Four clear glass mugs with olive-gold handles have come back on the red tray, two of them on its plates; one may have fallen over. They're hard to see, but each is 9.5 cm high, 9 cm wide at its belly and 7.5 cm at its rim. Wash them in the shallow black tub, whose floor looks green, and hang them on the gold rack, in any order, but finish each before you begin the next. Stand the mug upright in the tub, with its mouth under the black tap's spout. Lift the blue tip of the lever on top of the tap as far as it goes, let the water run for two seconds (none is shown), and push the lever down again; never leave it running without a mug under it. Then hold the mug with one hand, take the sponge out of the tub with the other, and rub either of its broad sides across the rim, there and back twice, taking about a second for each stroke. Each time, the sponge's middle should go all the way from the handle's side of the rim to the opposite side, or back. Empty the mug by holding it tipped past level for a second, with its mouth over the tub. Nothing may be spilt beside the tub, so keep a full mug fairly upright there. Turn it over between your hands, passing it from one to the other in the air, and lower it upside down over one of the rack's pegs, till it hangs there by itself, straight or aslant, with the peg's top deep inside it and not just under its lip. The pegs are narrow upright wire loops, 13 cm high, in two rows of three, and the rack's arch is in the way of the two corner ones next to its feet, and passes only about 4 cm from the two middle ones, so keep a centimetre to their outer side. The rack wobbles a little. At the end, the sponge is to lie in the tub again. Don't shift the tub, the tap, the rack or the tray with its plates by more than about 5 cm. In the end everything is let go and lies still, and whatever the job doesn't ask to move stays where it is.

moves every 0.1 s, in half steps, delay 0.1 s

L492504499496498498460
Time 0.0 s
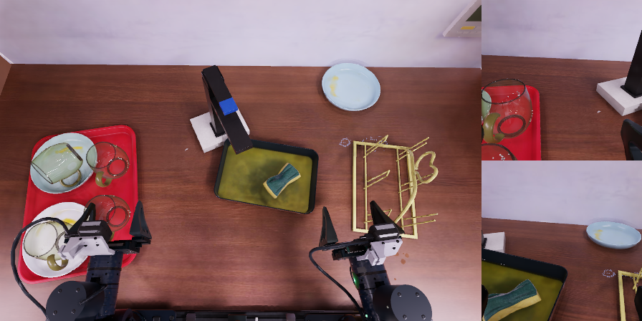C569 R554632277488509599599499512095 L434634280496510599600500504096

L484506499492496499460
L464512494482492497482
L451512491474490494500
L443498484472490494500
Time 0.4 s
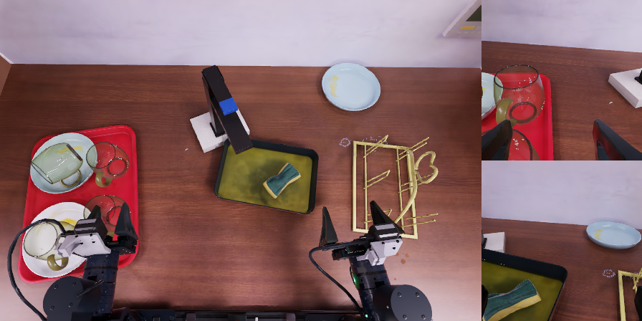C569 R554632277488509599599499512095 L428638280489519598599498511056

L445488479472492494500
L446484471472494496500
L450484465474496498500
L471476478486504501500
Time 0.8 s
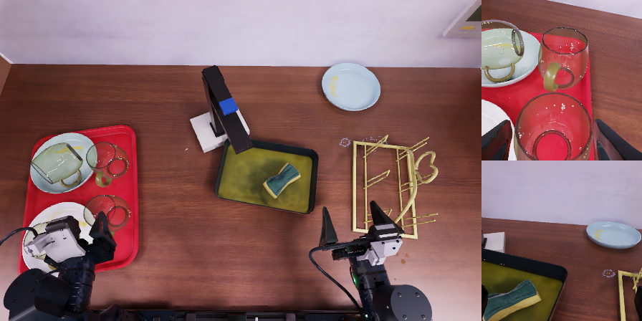C569 R554632277488509599599499512095 L414643274477542588596495527056

L472476476486506503500
L466480466482502501500
L464480470484502505500
L464482468486502507500
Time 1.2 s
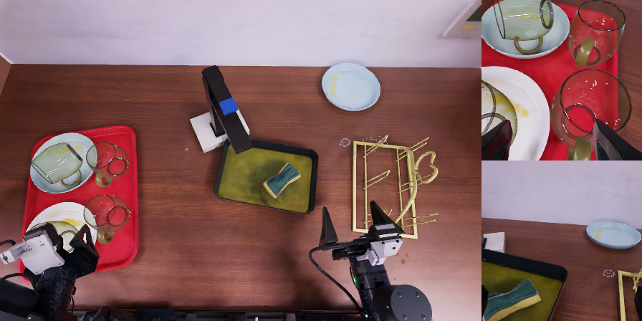C569 R554632277488509599599499512095 L407644266473555579593495535056

L461488458484500505500
L459490458484498505500
L464490466486502507500
L472490472488504507500
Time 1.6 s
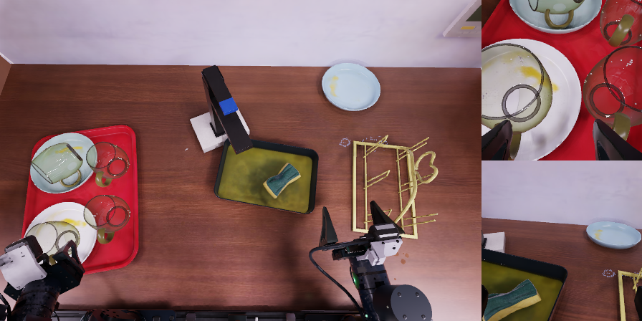C569 R554632277488509599599499512095 L400647257470566569590496543056

L474490476490504507500
L477488481494506506500
L479486487496506506500
L486484493498506506500
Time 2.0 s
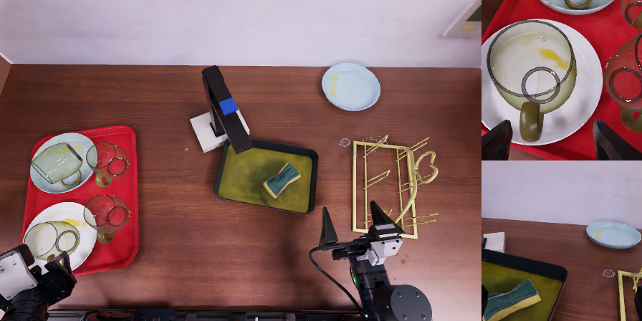C569 R554632277488509599599499512095 L396649252470571563589498545056

L486482495500504506500
L486484495500502506500
L486486493500502504500
L486486493498502504500
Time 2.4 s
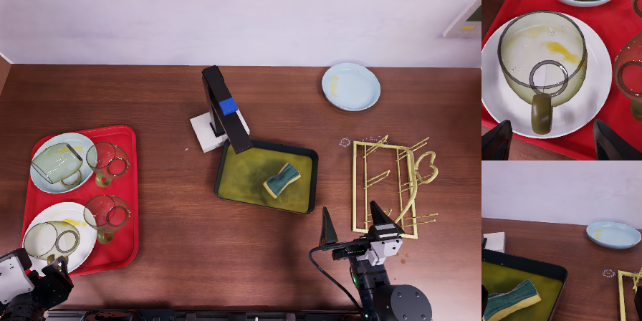C569 R554632277488509599599499512095 L395650250469573561589500546056

L486486495
L488482499
L490482501
L490480503
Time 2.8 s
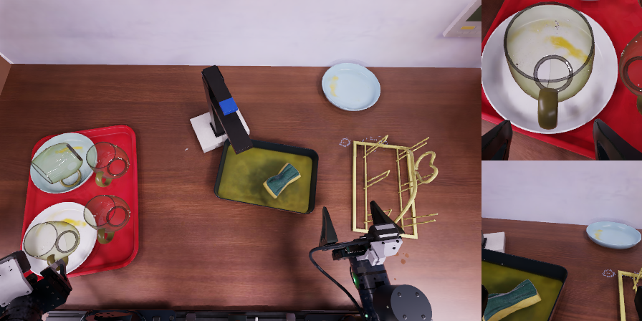C569 R554632277488509599599499512095 L394651248469574560589500546056

L490480503
L490480505
L492480504
L494484504
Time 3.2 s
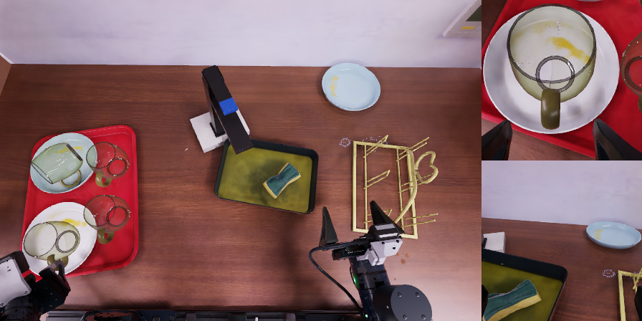C569 R554632277488509599599499512095 L394650248469574559589501546056

L498490504
L500494504
hold
hold
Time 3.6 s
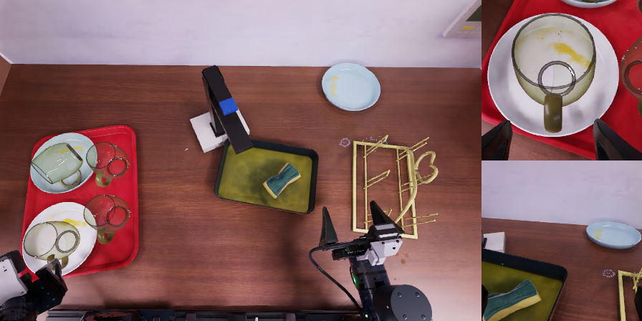C569 R554632277488509599599499512095 L393649249468573561589502545056

hold
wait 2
L498516498502498498500
L498532496504498498500
L498556498506498498500
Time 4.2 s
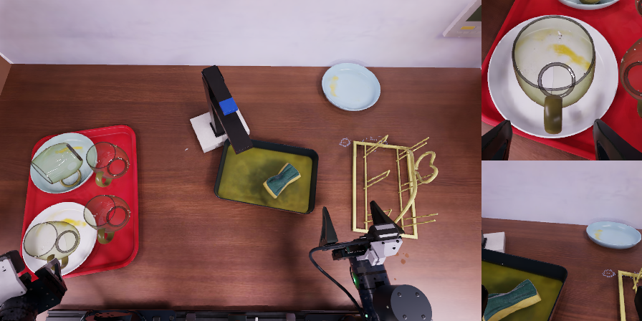C569 R554632277488509599599499512095 L393648249468573561589501545056

L506580502506500494500
L511578509505502492500
L511568513503500490500
L511552515501500490500
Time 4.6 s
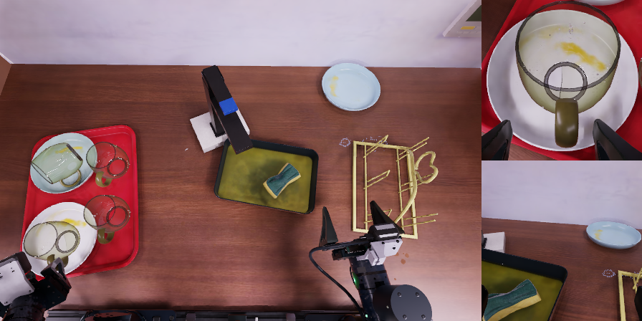C569 R554632277488509599599499512095 L389656249466570563589503545056

L515544513499498488500
L516536505499496490500
L516530497497496490500
R496494504502496496500 L514526495496496492484
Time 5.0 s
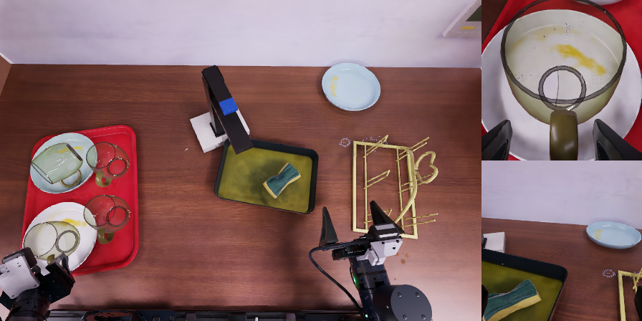C569 R554632277488509599599499512095 L389659252467568565590501544056

R492488506505494492500 L514524495496496492484
R479472515511486483500 L512522495496496494460
R471460522516478475500 L512522495496496494460
R464462528516472467500 L510520495496496494478
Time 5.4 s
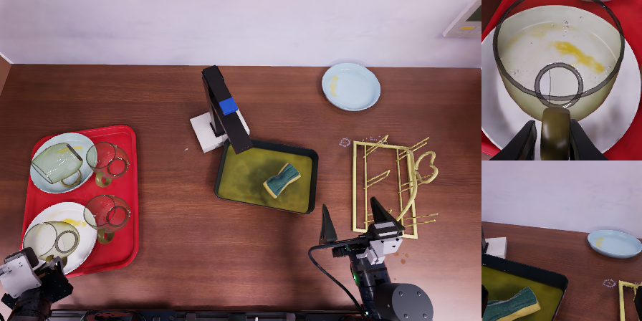C569 R553629279485505599599494515095 L390660252468569565590500544020

R458456531520468463500 L510518493496496494484
R456450531524466460460 L510516493498496494484
R456450531525466458460 L508516494498498494484
R456456533525466458473 L504492496498500498490
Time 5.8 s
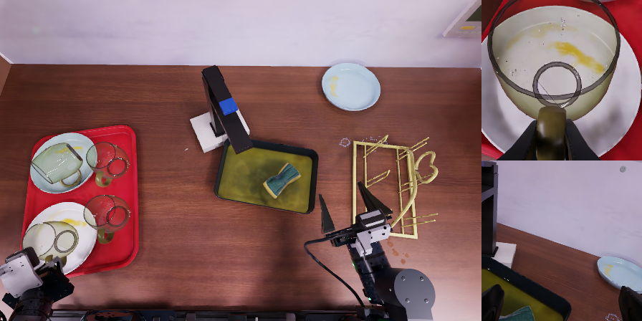C569 R548624284473500596594479526074 L390660252467569565590500545017

R456458533527466458490 L498470498500500502490
R460462529526468462495 L492438503503502510490
R463466524524472464500 L483412509507504516490
R467466520524474468500 L475390516509506521490
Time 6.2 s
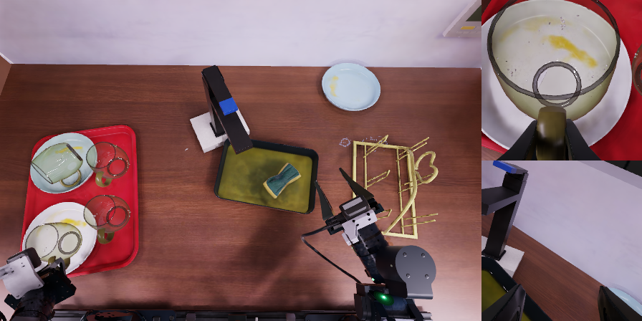C569 R542621290456497590582457539047 L393660251471572563589497545017

R479470513521482477500 L467394520512508527490
R479472515519482479500 L472378532516512531490
R479472517521482477500 L489372541518516527490
R475468524522480475500 L495358546520518525490
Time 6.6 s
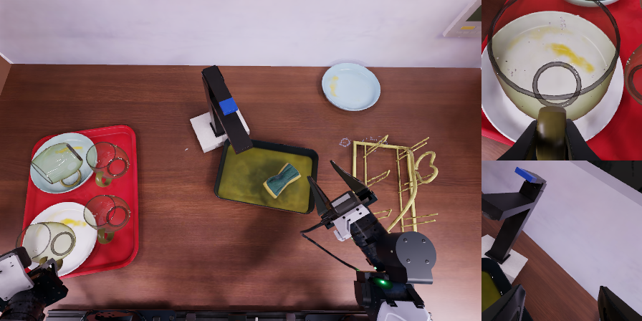C569 R538619293446497584572445543047 L392652251470572563590499545017

R483474515519484481500 L488376539520516525490
R481474517521484481500 L499382546520518525490
R479474519521482479500 L518384555519524523490
R478474525523478477500 L528372564520530525490
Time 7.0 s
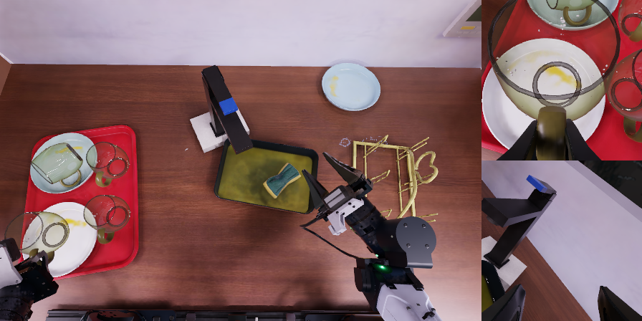C569 R535617295440496580563437545047 L393643255470570565592501540017

R481476515519484481500 L511386549519520523490
R481480515519482481500 L523398547519522521490
R479480517521480479500 L539406550517526517490
R473482524523478477500 L554398559519534517490
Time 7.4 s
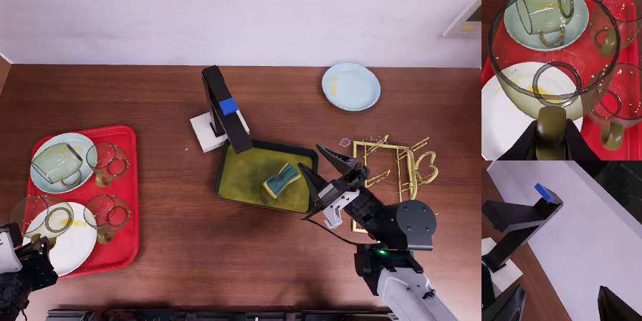C569 R532615299432496573552427545047 L399635262478568570596504527017

R471484522522478475500 L560400558521534515490
R471484522522476475500 L568412554519534513490
R469484522524476474500 L573424549517532509490
R467484520526474474500 L573438545516532507490
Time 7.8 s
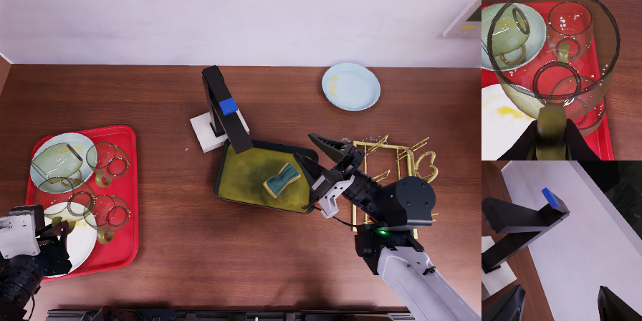C569 R529614304425499566539418542047 L411631270491567573600504508017

R463486518524474474500 L573446541516530503490
R463486518524474474500 L573454541516528501490
R473486512523480481500 L548452533518520503490
R473486512523480483500 L552462529516518501490
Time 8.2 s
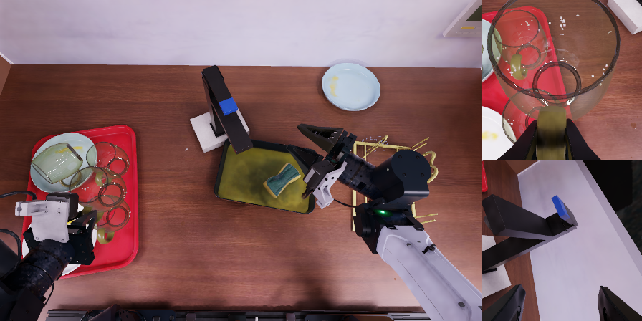C569 R525613308418503557524411539047 L424631275505568573600502491017

R471490514523478481500 L562474528514522499490
R467488520525476478500 L578480531512528495490
R473488514521480483500 L556476525512520495490
R473486512523480483500 L556474525512518495490
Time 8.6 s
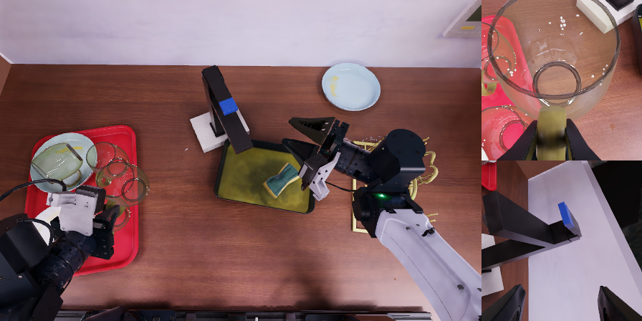C569 R522613311414507550513407534047 L435632278515568572598501478017

R469488514525478482500 L564480526512522497490
R465486518529476480500 L580486529510528495490
R473490514523480485500 L558482522510520495490
R471488512525480484500 L558480522512518495490
